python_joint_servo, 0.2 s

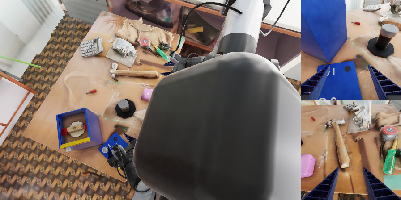R joints 6 -89 78 -110 80 60 67, 192 -440 65, 84 -2 -54, -3 -100 -2, 55. L joints -34 43 -92 -115 -47 57 -5, 302 -8 71, 74 -52 -42, -57 -82 1, 89. Camera 131 17 889, 9 -31 -95, -96 -29 0
right.servo_j([0.111, -1.552, 1.355, -1.926, 1.391, 1.044, 1.176])
right.gripper.move(0.055)
left.servo_j([-0.593, 0.748, -1.599, -2.014, -0.816, 1.000, -0.090])
left.gripper.move(0.089)

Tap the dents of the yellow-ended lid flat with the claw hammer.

right.servo_j([0.055, -1.557, 1.330, -1.928, 1.377, 0.975, 1.154])
left.servo_j([-0.541, 0.745, -1.559, -2.025, -0.799, 1.052, -0.064])
left.gripper.move(0.090)
